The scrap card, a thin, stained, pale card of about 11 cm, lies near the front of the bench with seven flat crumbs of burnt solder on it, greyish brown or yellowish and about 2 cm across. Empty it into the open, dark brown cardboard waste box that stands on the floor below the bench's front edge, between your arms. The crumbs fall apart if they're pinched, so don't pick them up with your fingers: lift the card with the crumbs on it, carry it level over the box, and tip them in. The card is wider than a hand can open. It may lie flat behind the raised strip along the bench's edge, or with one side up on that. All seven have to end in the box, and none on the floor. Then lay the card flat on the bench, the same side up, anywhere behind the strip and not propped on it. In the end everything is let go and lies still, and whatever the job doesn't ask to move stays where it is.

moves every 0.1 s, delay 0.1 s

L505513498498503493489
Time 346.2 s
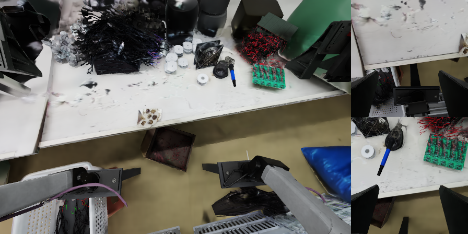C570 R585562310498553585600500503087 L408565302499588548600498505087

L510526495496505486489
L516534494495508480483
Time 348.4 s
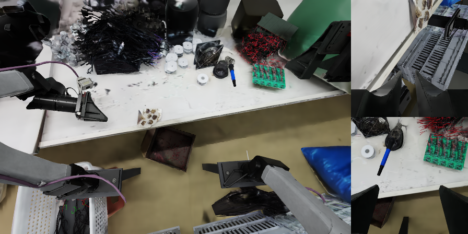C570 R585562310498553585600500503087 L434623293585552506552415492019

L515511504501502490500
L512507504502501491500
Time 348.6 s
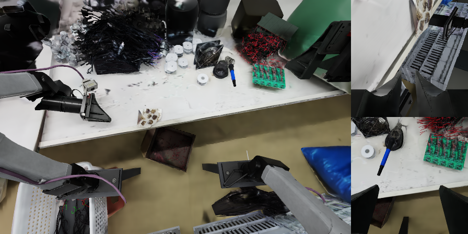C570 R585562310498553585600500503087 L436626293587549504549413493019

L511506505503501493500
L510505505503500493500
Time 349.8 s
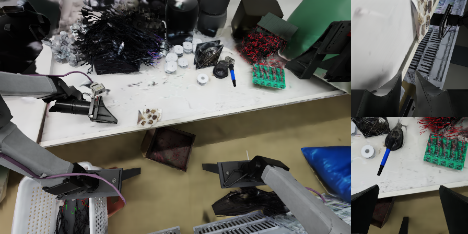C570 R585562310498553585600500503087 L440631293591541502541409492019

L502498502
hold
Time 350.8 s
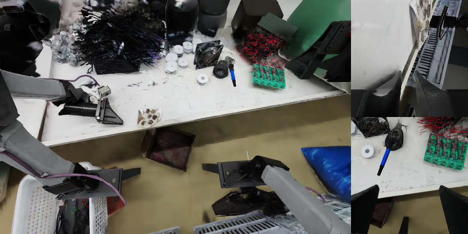C570 R585562310498553585600500503087 L446634293593537502537407493019

L516502501491496497500
L515500500492497498500
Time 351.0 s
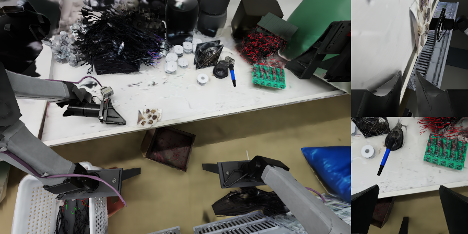C570 R585562310498553585600500503087 L448635293594535503535406495019

L513501499494498499500
L511501498495499501500
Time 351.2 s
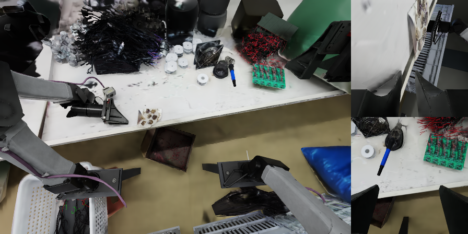C570 R585562310498553585600500503087 L451635293594533503533406499018

L508501498496500502500
L507501498497500503500
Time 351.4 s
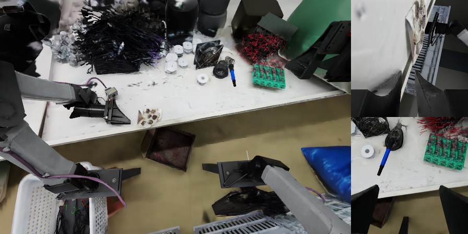C570 R585562310498553585600500503087 L453635294595531504531405499018

L508502497497500503500
L508502496496500504500
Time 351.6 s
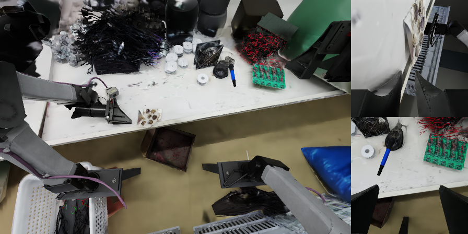C570 R585562310498553585600500503087 L454635294595531504531405499018

L507502496495501504500
L504502496495501505500
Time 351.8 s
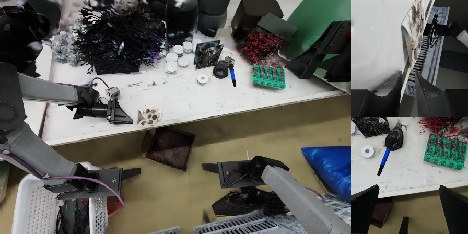C570 R585562310498553585600500503087 L456635294595530504530405498018

L501503496496500504500
L500503497496500504500
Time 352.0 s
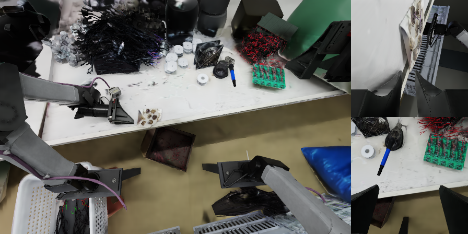C570 R585562310498553585600500503087 L457635294595530504530405499018

L499503496497500504500
L499503497497500504500
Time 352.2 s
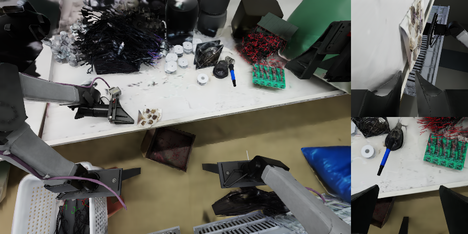C570 R585562310498553585600500503087 L457635294595530504530405499018

L499503497496500504500
L499503496497500504500
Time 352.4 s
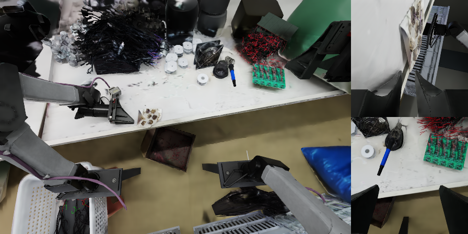C570 R585562310498553585600500503087 L457635294595531504531405499018

L499503497497500504500
L499502497498500503500
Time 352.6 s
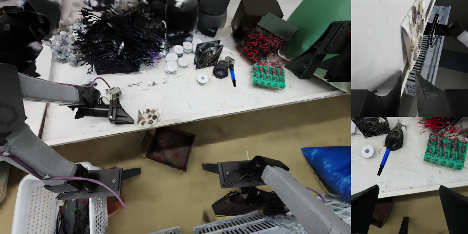C570 R585562310498553585600500503087 L457635294595532503532405500018

L499502499
L499502499
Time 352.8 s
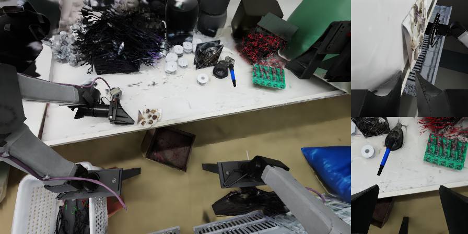C570 R585562310498553585600500503087 L457635293594533503533406501018

L499502499
hold
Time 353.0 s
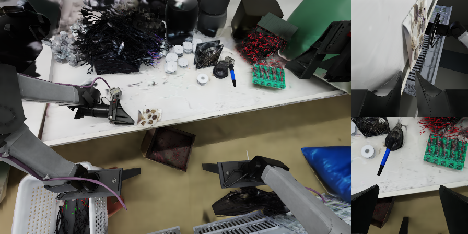C570 R585562310498553585600500503087 L457635293594533503533406502018

hold
L503502500
L507502500
L511502500
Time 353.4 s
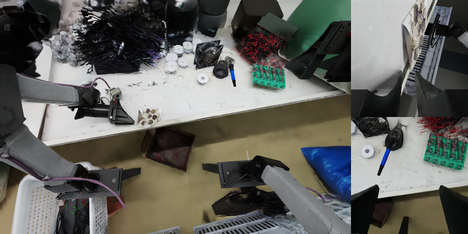C570 R585562310498553585600500503087 L457635293594533504533406502018

L512502500
L510502499
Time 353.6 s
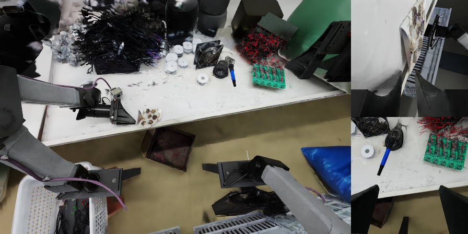C570 R585562310498553585600500503087 L459635293594533504533406501018

L508502499
L509502499
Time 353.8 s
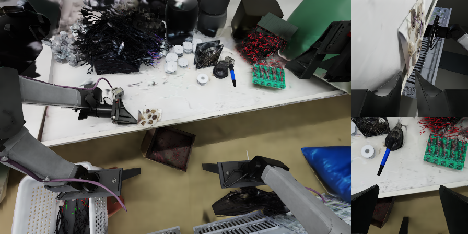C570 R585562310498553585600500503087 L460635294594533504533406501018

L508502499
L508502498
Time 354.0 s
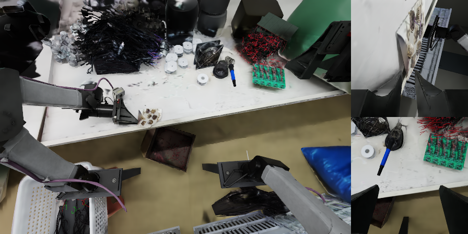C570 R585562310498553585600500503087 L461635294594533504533406502018

L508502499
L506502498499501500495
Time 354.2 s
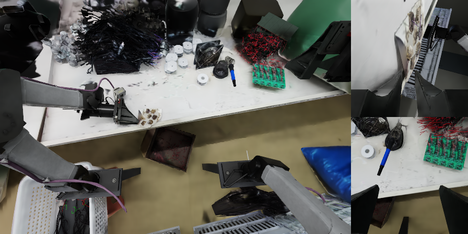C570 R585562310498553585600500503087 L462635294594533504533406502018

L504502498499501500495
L503502498499501500495
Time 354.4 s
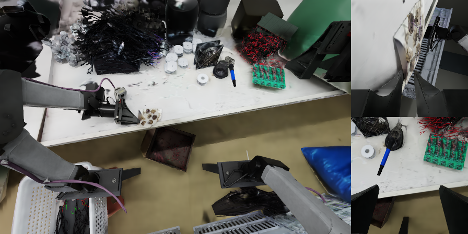C570 R585562310498553585600500503087 L462635294594534504534406501015

L502502498499501500495
L502502498499501500495
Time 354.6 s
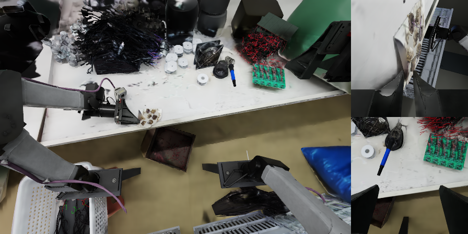C570 R585562310498553585600500503087 L462635294594534504534406501011

L502502499499501500495
L502502499499501500495
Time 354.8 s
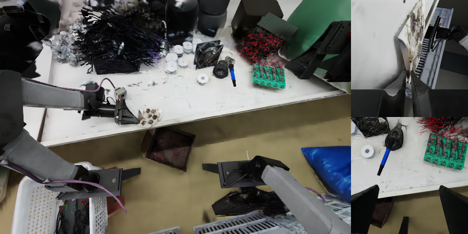C570 R585562310498553585600500503087 L462635294594534504534406501005

L502502499
L502502499
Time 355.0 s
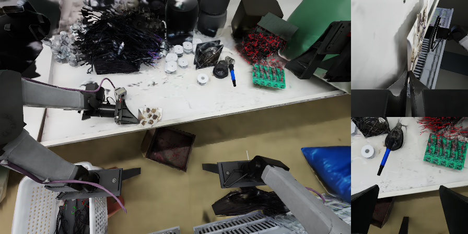C570 R585562310498553585600500503087 L462635294594534504534406501003

L502502499
L502502499
L502502499499501500508
L502502499
L502502499
L502502499
L502501499
L502501499
L502502499
L502502499
L502501499
L502501499
L502501499
L502501499
L502502499
L502498499498501497490
L502494499497500495498
L502489500499500490498
L502485500499500485498
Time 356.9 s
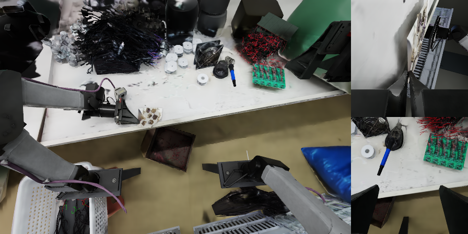C570 R585562310498553585600500503087 L463635293594534504534406501002

L502480501500500482498
L500477503501500481499
